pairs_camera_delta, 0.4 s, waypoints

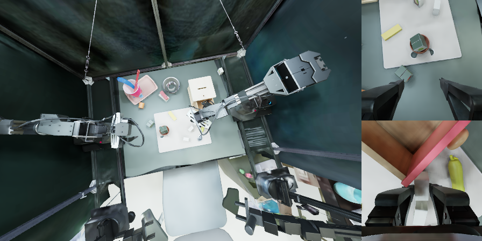R 102 14 685, 0 17 99, 81 57 -10, 21. L -233 53 528, 51 12 85, 3 99 -16, 53. Camera 715, 0 -16 -99

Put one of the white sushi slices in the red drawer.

R: position x=+1 y=-37 z=-129 rotation rx=+3.1 ry=-8.6 rz=-16.8 grip=-14 | L: position x=+0 y=+0 z=+0 rotation rx=+0.0 ry=-0.1 rz=+0.0 grip=-1
